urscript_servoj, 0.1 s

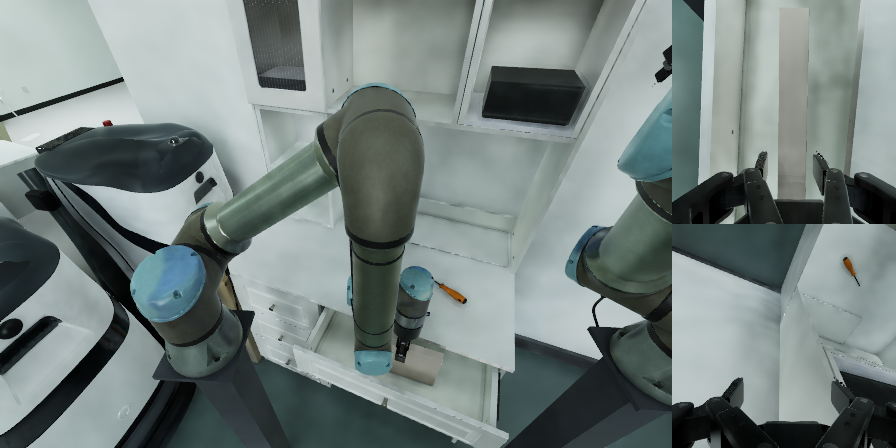R joints 46 -126 111 -96 -70 -41, 380 -500 670, 48 2 -88, -3 100 1, 88. L joints 1 -35 124 -179 -91 17, 138 -4 11, 0 1 -100, 96 -27 0, 49. Camera -313 119 870, 76 8 -65, 8 -100 -4
servoj([0.7991, -2.2062, 1.9433, -1.6820, -1.2197, -0.7233]) # right
rq_move(0) # right
servoj([0.0109, -0.6111, 2.1636, -3.1271, -1.5802, 0.2945]) # left
rq_move(112) # left

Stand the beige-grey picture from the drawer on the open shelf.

servoj([0.0093, -0.5523, 2.1374, -3.1597, -1.5803, 0.2927]) # left
rq_move(131) # left
